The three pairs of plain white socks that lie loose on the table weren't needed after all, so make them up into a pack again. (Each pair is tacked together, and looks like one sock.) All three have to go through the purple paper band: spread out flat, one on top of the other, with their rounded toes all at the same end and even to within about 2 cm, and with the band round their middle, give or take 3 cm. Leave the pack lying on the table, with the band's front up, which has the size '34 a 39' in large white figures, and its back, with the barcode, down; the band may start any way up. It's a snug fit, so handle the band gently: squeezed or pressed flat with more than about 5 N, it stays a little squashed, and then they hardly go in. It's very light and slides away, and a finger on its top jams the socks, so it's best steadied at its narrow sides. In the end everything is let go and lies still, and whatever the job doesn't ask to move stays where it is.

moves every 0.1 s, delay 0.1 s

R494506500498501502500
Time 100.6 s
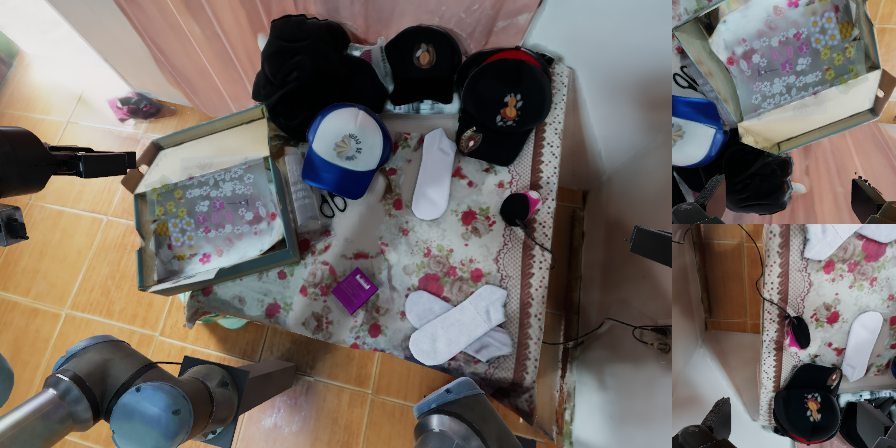C571 R586613279508587548402499519088 L406610316510586550402500519087

R488512501496502504500
R474527502490503509500
R465537503486505513500
R454548504482506516500
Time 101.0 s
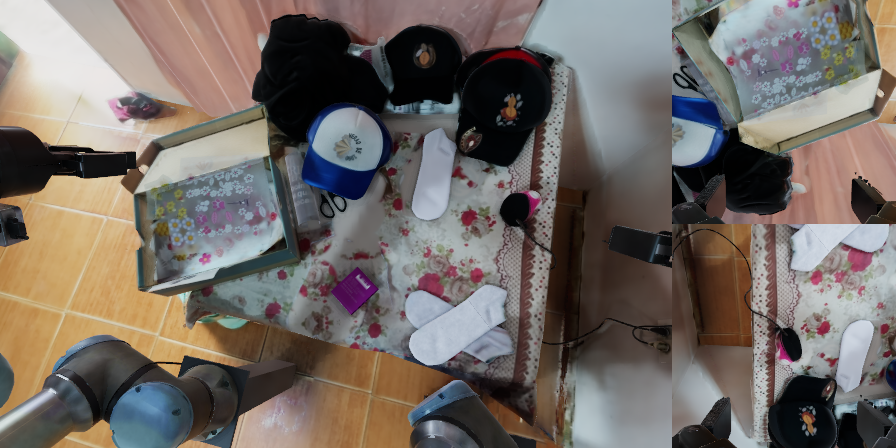C571 R580618280503591541403493522088 L406610316510586550402500519087

R451552504480508517500
R448555504478508517500
R448555504478508517500
R448554504478507516500
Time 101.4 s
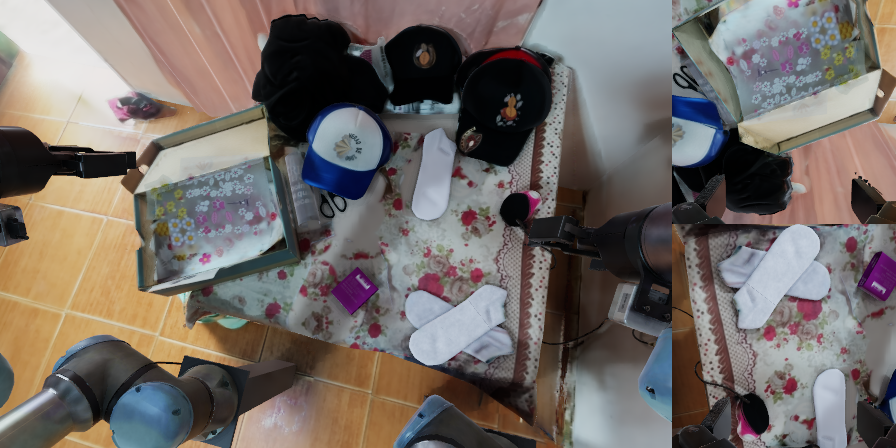C571 R562637282485597517408480535088 L406610316510586550402500519087

R448553504477508515500
R447553504476508514500
R447554504476508514500
R447554503476507513500
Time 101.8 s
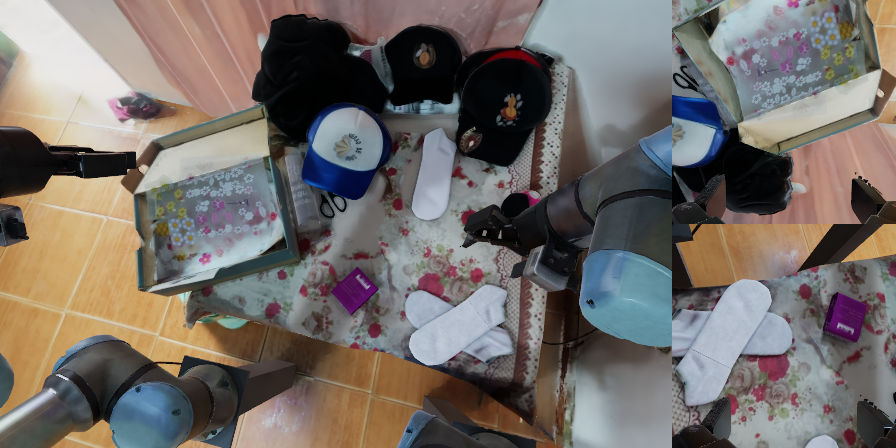C571 R543657284467594492417475550088 L406610316510586550402500519087

R448553503476507513500
R448552503475506512500
R448552504475506511500
R448552505474506510500
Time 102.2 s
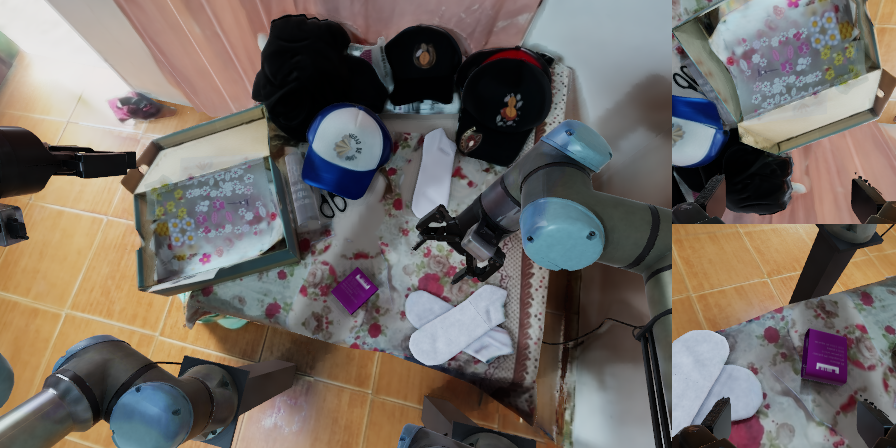C571 R524677285450581468426480564088 L406610316510586550402500519087

R448552505474506510500
R452548505476504509500
R456544504478503508500
R469531503484502505500
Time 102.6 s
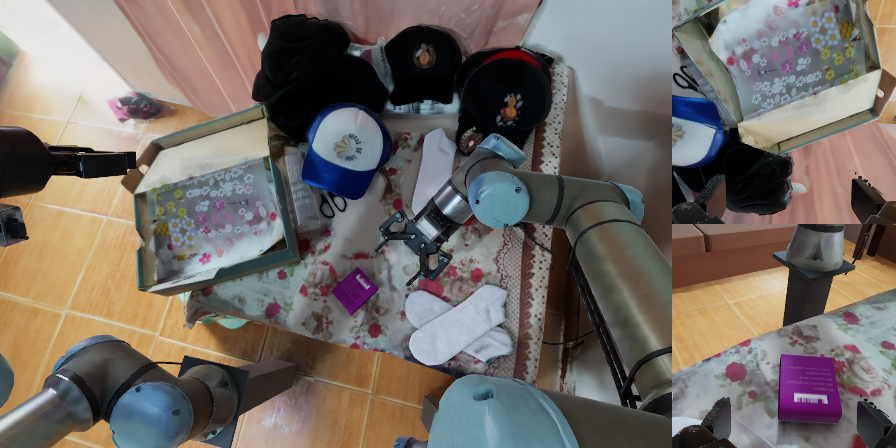C571 R505695287438560449432493573088 L406610316510586550402500519087

R478522502488502504500
R490510502495501502500
R495505501
hold
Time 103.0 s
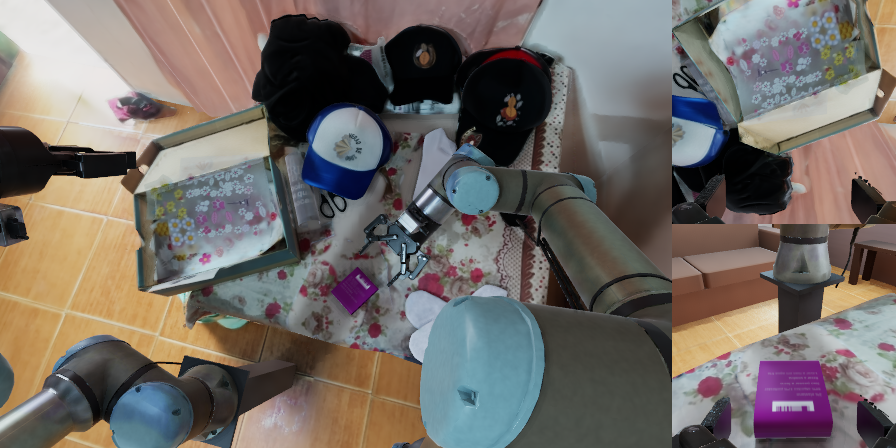C571 R498702288435550443434499575088 L406610316510586550402500519087

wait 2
R496506497
R492513495
R490518492
R490518491
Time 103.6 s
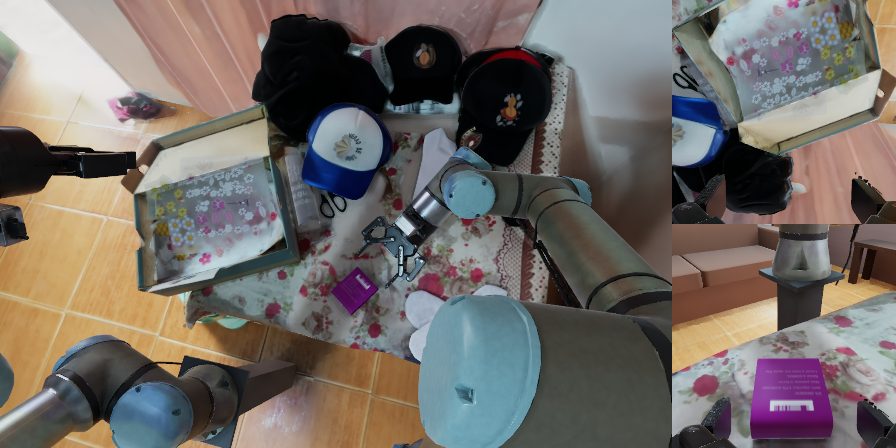C571 R496705287435550443434499575088 L406610316510586550402500519087

R490517491
R490517491
R491515492
R492514492
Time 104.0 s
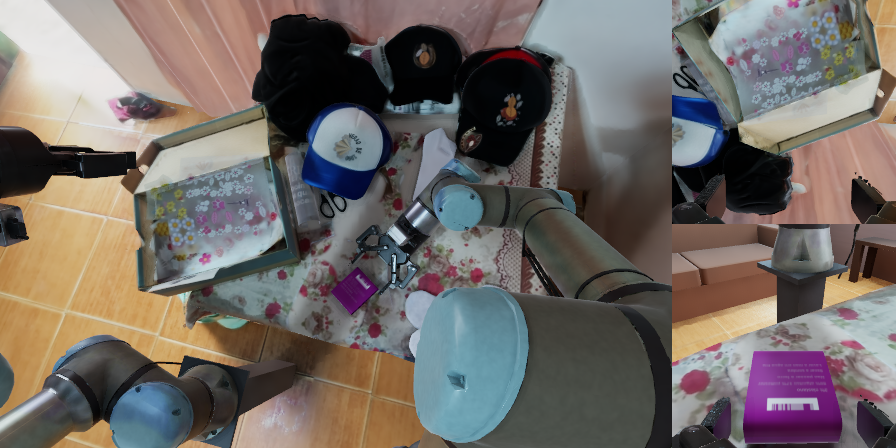C571 R493711284435550443434499575088 L406610316510586550402500519087

R495508495499499500460
R498503497499499500460
R500499500499500500460
R500498500500500500460
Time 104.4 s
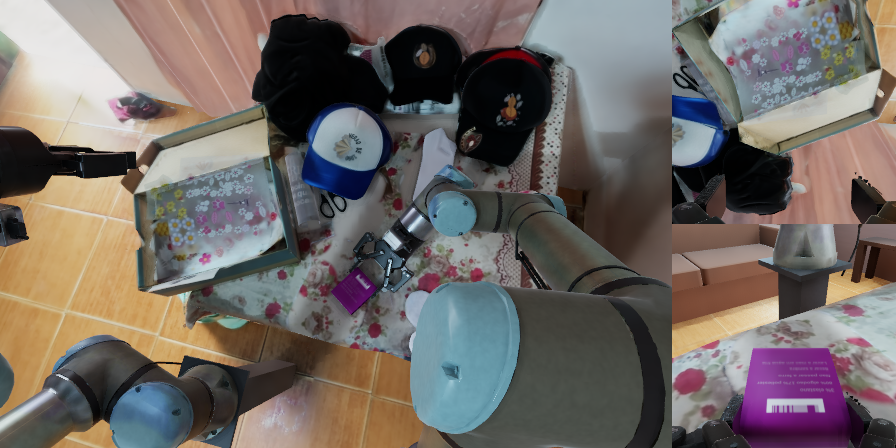C571 R491714282435550442434500575070 L406610316510586550402500519087

R500498500500500500460
R501499500500500500460
R500500500500500500460
hold
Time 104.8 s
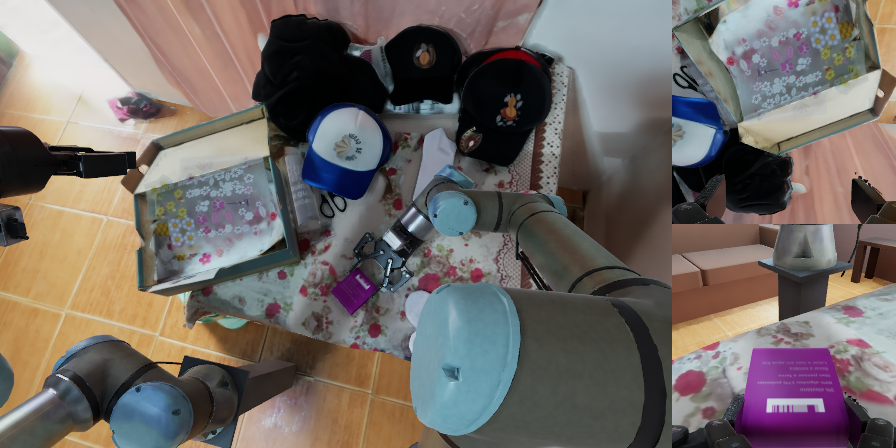C571 R491713282435550442434500575069 L406610316510586550402500519087

R500492501501500500490
R500484501502500501490
R502479504513498510490
R503481506523496519490
R505483509537494527490
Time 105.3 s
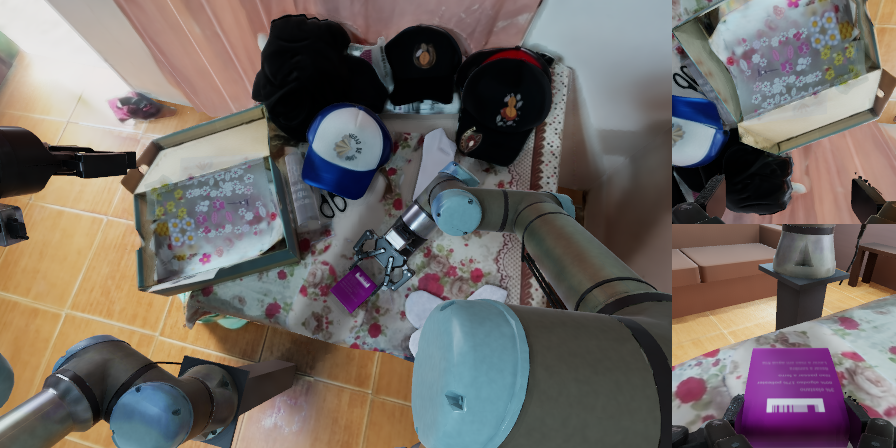C571 R491708283432550446433488573069 L406610316510586550402500519087

R505483511543493529490
R507483512550493528490
R507483512552493525490
R507485512554494520490
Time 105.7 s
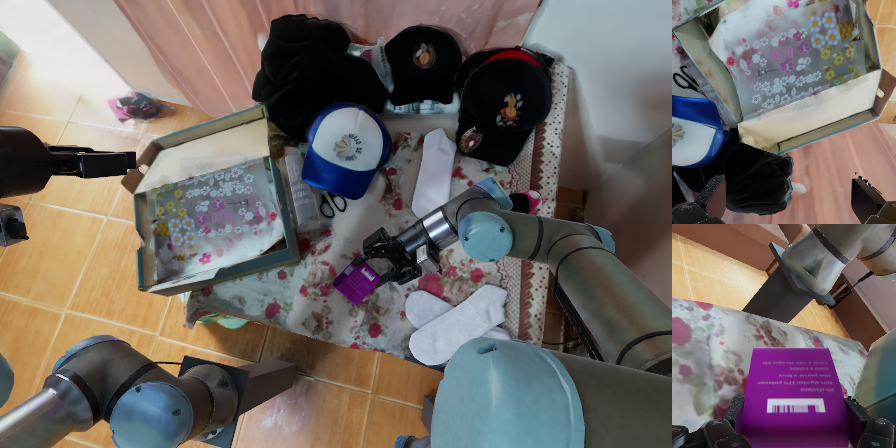C571 R493702287419548468442431544069 L406610316510586550402500519087

R506487513555494516490
R506490512557494510490
R507491512558495507490
R507492512558495501490
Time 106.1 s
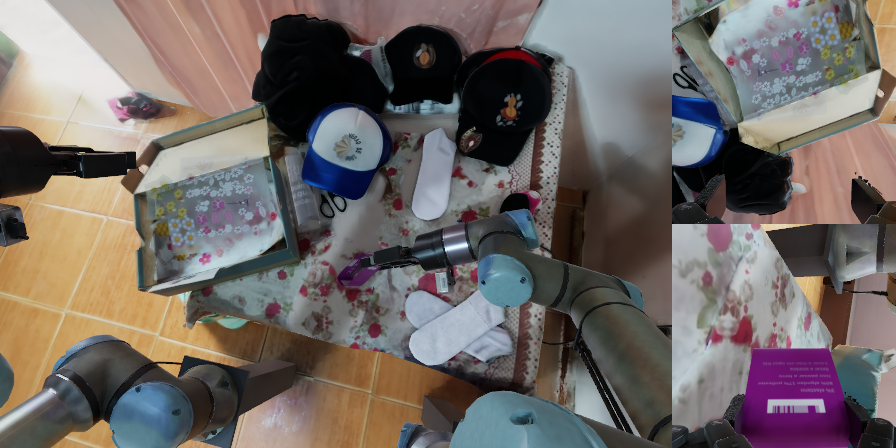C571 R496697291411546496455413480069 L406610316510586550402500519087

R507494513558496498490
R507498512557496492490
R508502512556496489490
R507507510549497486490
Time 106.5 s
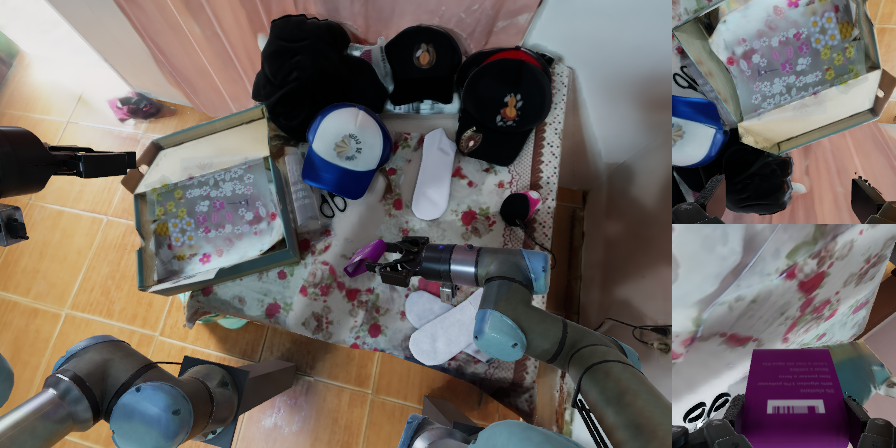C571 R498695296413543525455453424069 L406610316510586550402500519087

R505510508542498486490
R503515504524499491490 L505504498501504502500
R501518502511500496490 L509508496501509504500
R501513500 L521518492503519509500
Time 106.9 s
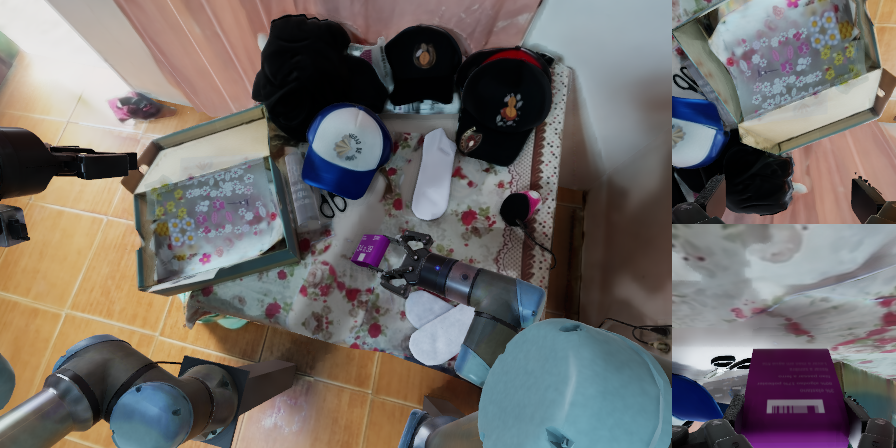C571 R500699299419541543453499412069 L407611316510586550402499521087

R500505500 L528524489505526513500
R500500500500500500519 L539534484507535518500
R500500500500500500519 L543537482508539521500
R500500500500500500519 L547541481509542522500
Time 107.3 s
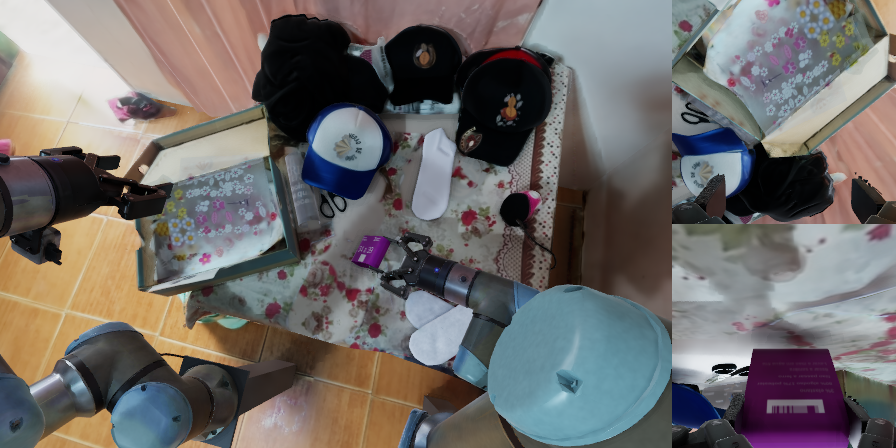C571 R500701299419541543453500412072 L418621311513585552417480553087

R500500500500500500513 L547540482509542522500
R503491499 L547541481510541523500
R505482498 L547540481510541523500
R509466495499500499500 L547541481511541523500
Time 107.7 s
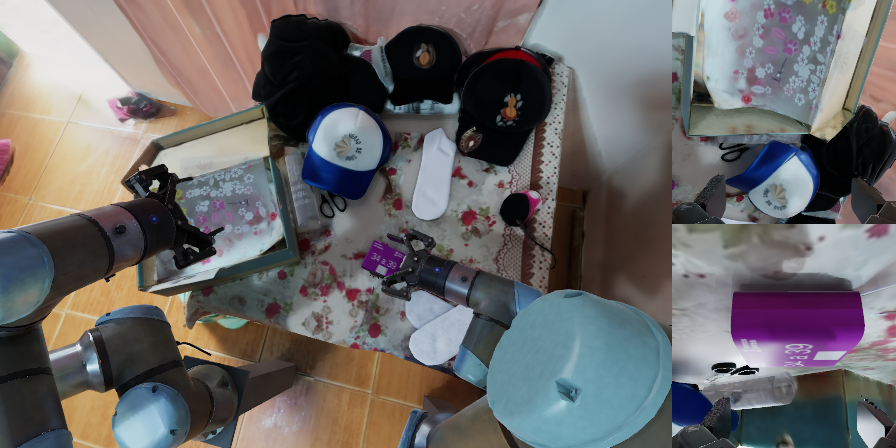C571 R501700299419541543453500412088 L435636304517582554464454581087

R511457494497501499500 L546540482511541523500
R512447494489504496500 L547541481512541524500
R511444496481508494500 L547540481513540524500
R511453502474512491500 L548541481513540525500
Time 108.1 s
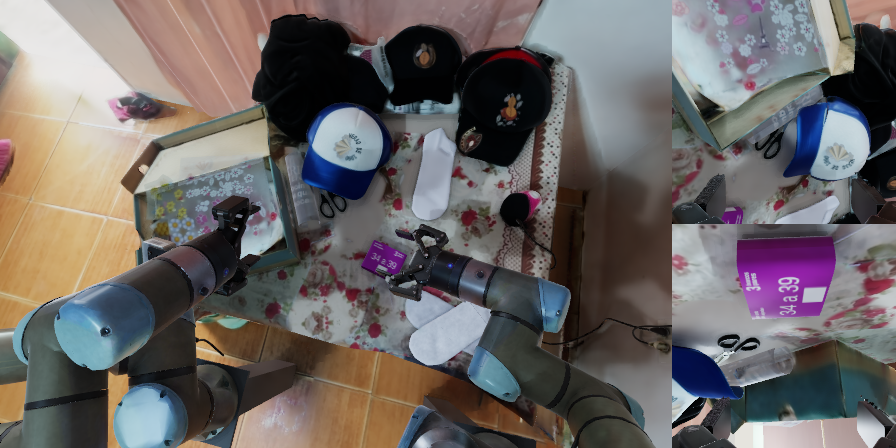C571 R504684296422546542450494414088 L452651297522580556524440576087

R513465508472515490500 L548541481514539525500
R519494523470518489500 L547542481514539526500
R524514533470519488500 L546542481514539525500
R530535545470522486500 L545543482515539526493
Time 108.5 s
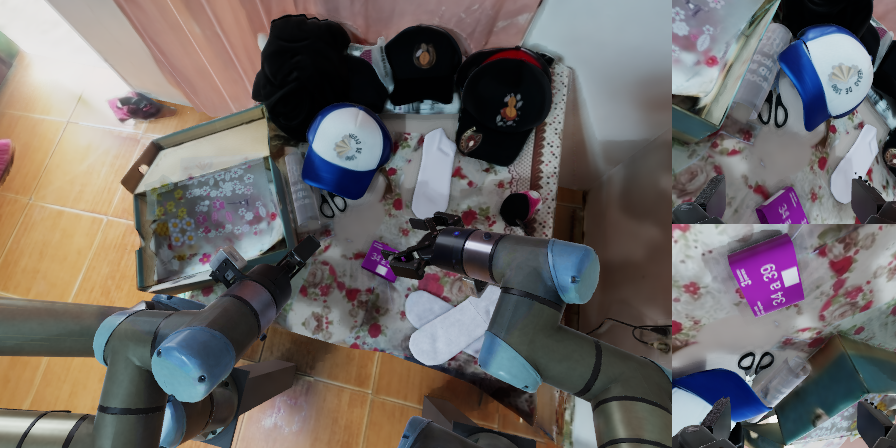C571 R510674301437569534432472432088 L469666290526577558573445540087

R532539548471525485500 L544545482515538526493
R533542551473528483500 L543547482516538526493
R533542551474529482500 L541548483516537527500
R533542551477530481500 L537548486516534524500
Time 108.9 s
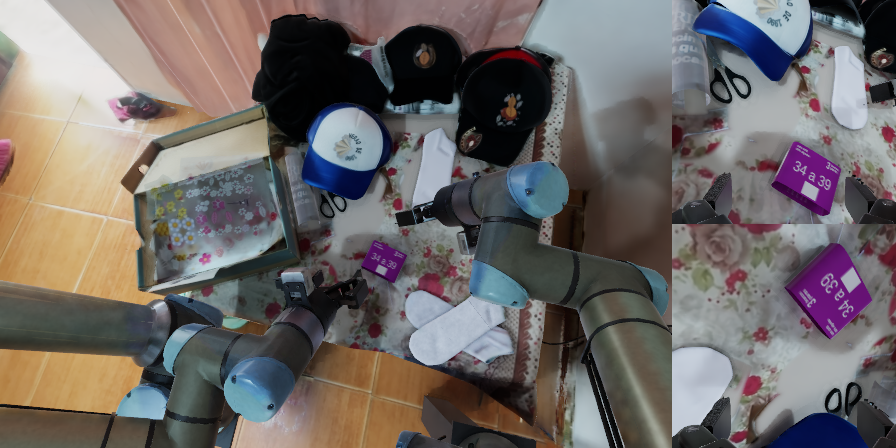C571 R522689319462590521410469469088 L486682283530575560595471489080

R533542550479530480500 L533548489515530522500
R529537543483527482500 L523550497510520514500
R525532538487524483500 L515551503505511509500
R518523526492517488500 L507543507501503503500
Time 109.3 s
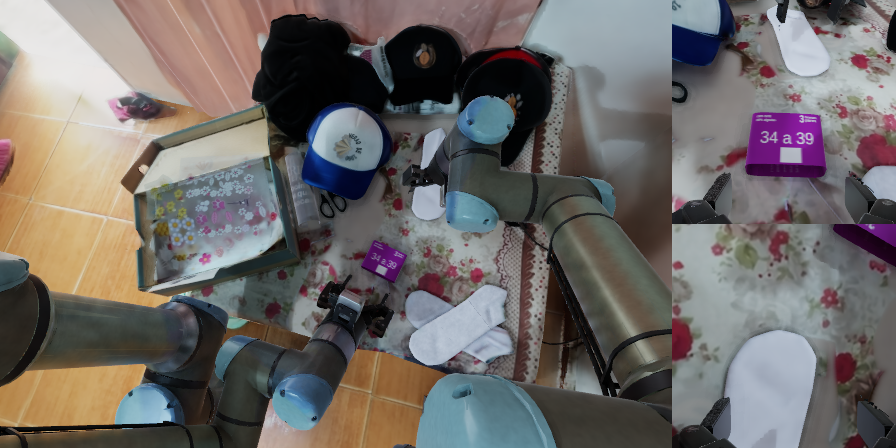C571 R534703336490599506401489510088 L497700280533572561589498454080

R512517518495512491500 L504533507
R505508508497505496500 L501517504
R501504503499502498500 L500507502
hold
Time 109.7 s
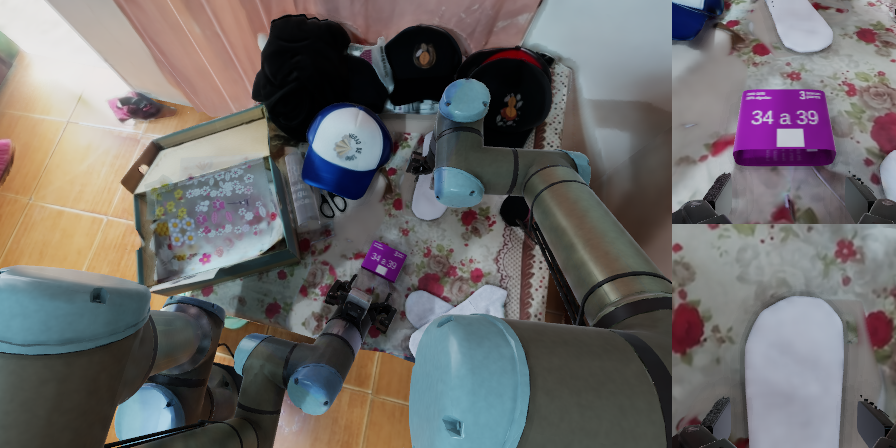C571 R539708342500600500403500524088 L498711282533572561588500453080

hold
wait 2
R499506499
R498512499
R498520499
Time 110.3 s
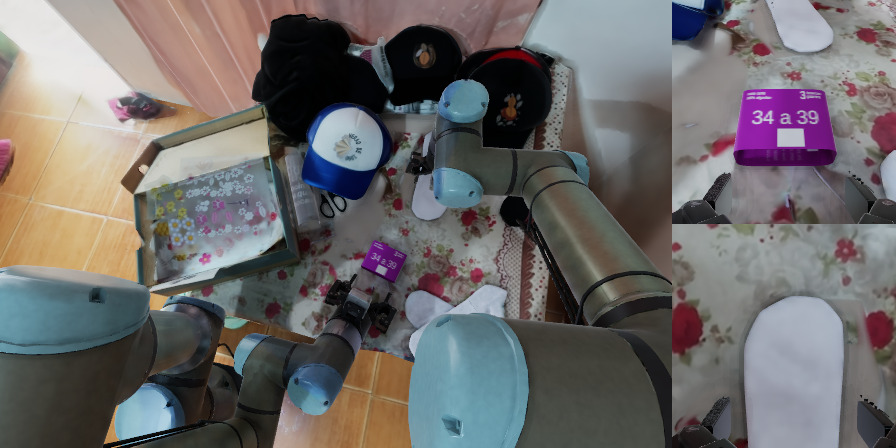C571 R539709342500600501403500524088 L498711282533572561588500453080

R498523498
R499522498
R499519499
R500511500499500500469
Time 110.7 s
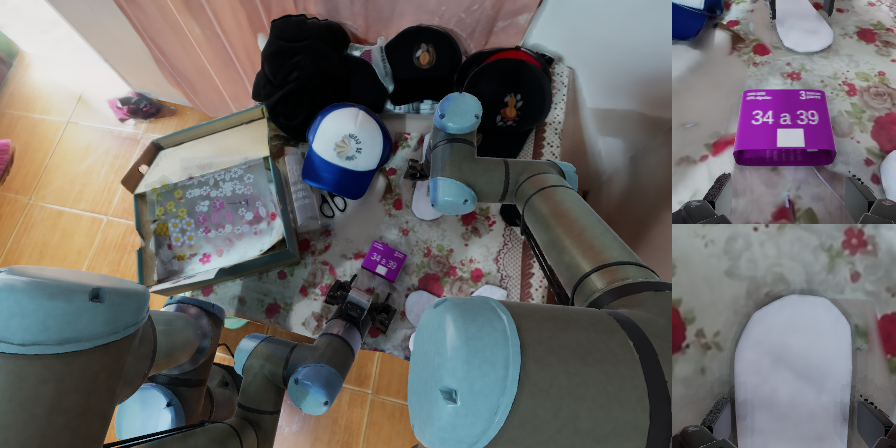C571 R538716342500600501403500524088 L498711282533572561588500453080

R500505500499500500469
R500500500499500500470
R500500500500500500482
R500500500500500500482
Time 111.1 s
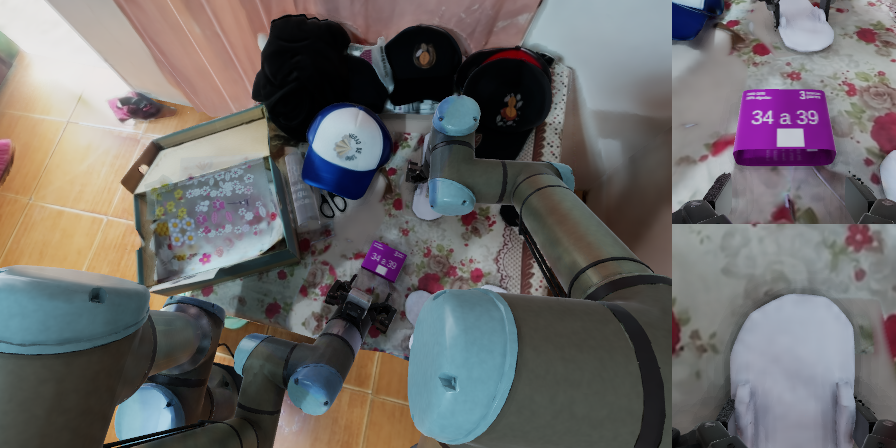C571 R538718342500600500403501524076 L498711282533572561588500453080

R500500500500500500482
hold
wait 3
R495498495500502500490
R490496490500504500490
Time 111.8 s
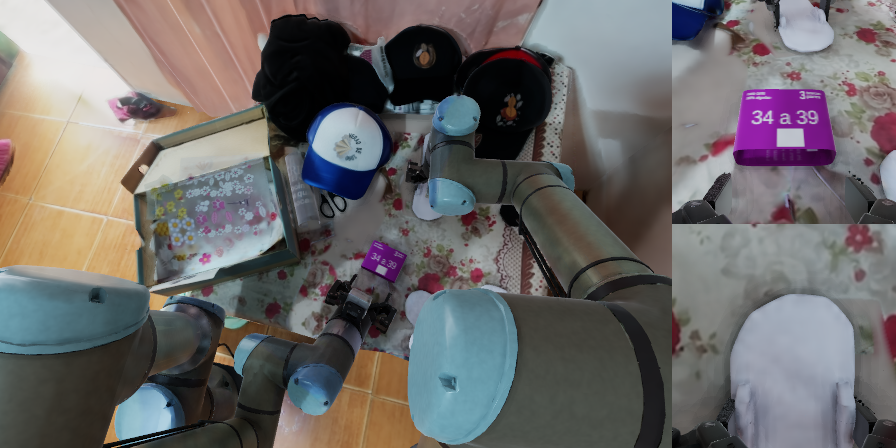C571 R538718342500600500403501524076 L498711282533572561588500453080

R480493479500509500490
R473491472501512500490
R468494467501514500490
R468498467500513500490
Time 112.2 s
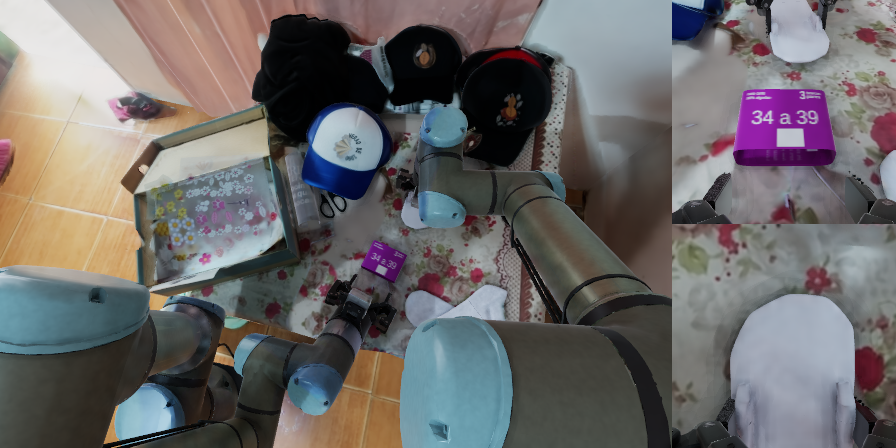C571 R530716334500600500406501535076 L498711282533572561588500453080

R475501474500510500490
R481500480500508500490
R491500491501504500490
R496499496
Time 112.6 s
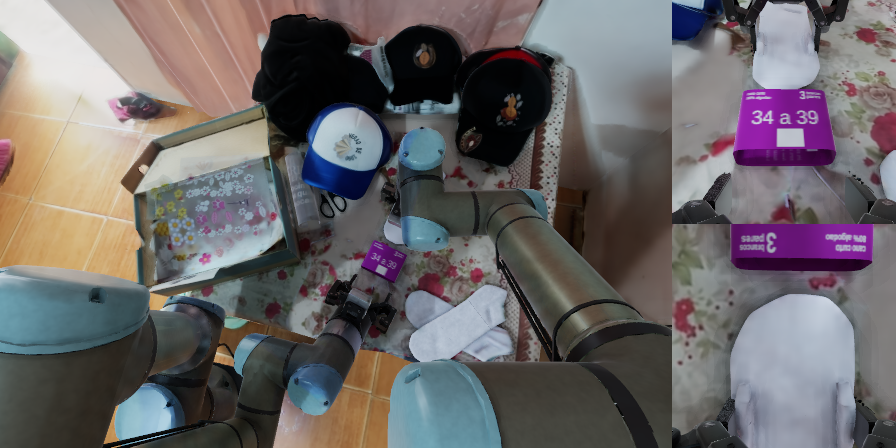C571 R521716325500600499412501547076 L498711282533572561588500453080

hold
hold
hold
R497500493 L502508506
R493500488 L504515512
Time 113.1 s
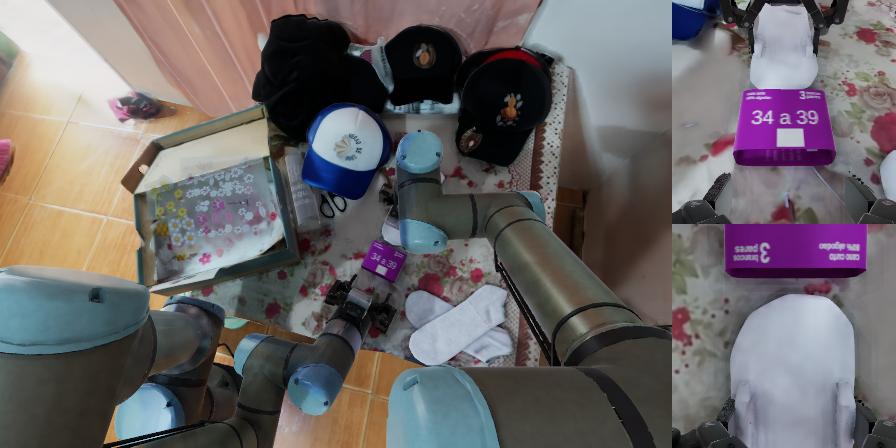C571 R521716324500600500412500547076 L499711282533572561588500453080

R490500483 L505516517
R491500483 L506511518
R494500489500500501514 L504505512
R497499496500500501513 L501503506
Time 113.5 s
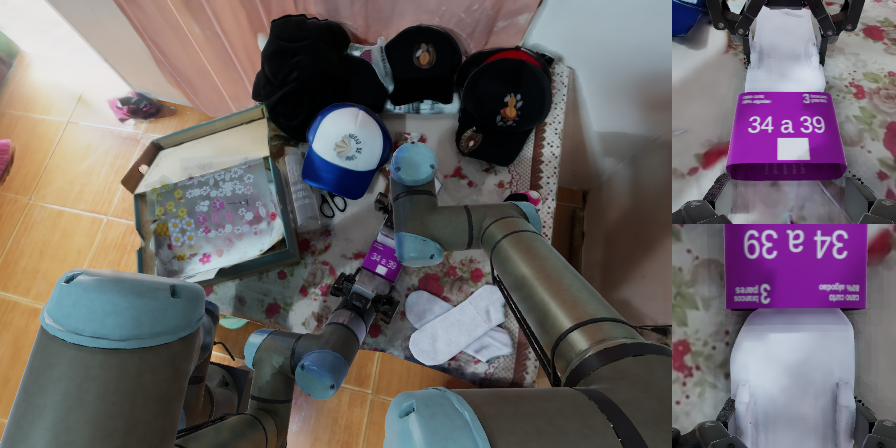C571 R518717319500600500412500547076 L501715287533572561588500453080

R499499500500500500513
R501499500500500500506
hold
hold
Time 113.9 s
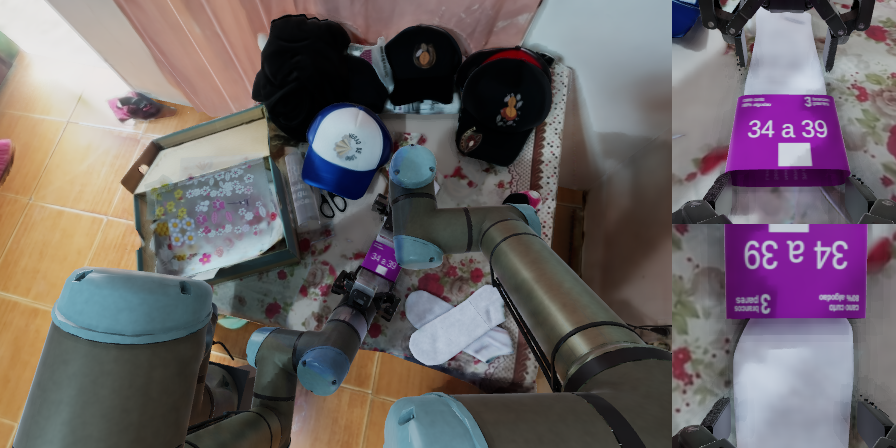C571 R517716318500600500412500547088 L501716288533572561588500453080

hold
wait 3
R500491500
R500483500
R502473495500501500500
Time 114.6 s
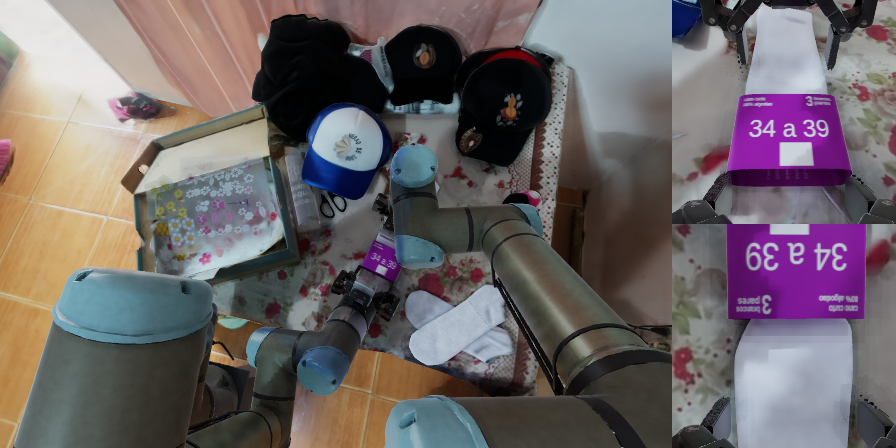C571 R517715318500600500412500547088 L501716288533572561588500453080

R504471488500503500500
R511478468500508500500
R516489452500512500500
R520496439500514500500
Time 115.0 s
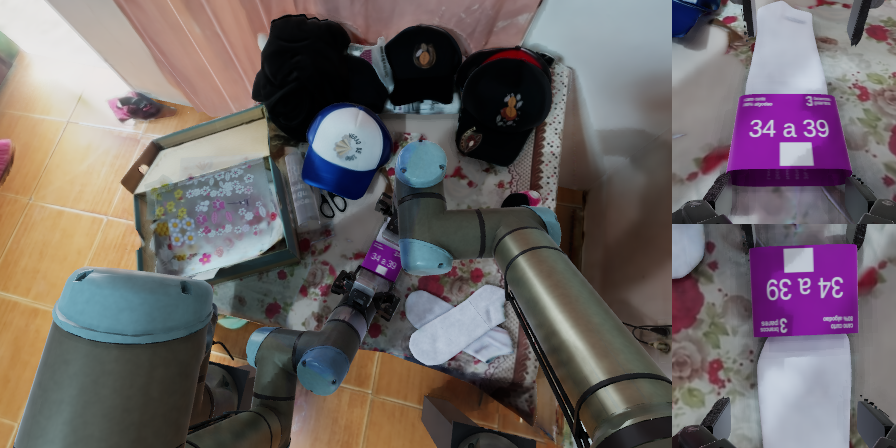C571 R520706311500600500415500553088 L501716288533572561588500453080

R521496436500515500500
R522496434500516500500
R522496434500516500500
R521497434500516500500
